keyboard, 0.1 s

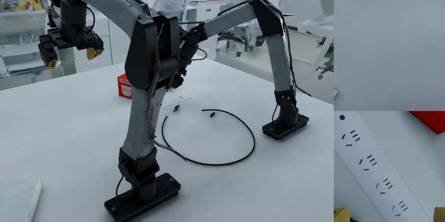R 12 480 1123, -45 87 18, -5 -23 97, 60. L -254 263 762, -28 87 40, 79 -2 61, 94. Camera 589, 0 48 88, 100 0 0

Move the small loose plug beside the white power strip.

R> d6 f2 s4 q2 l1 x2
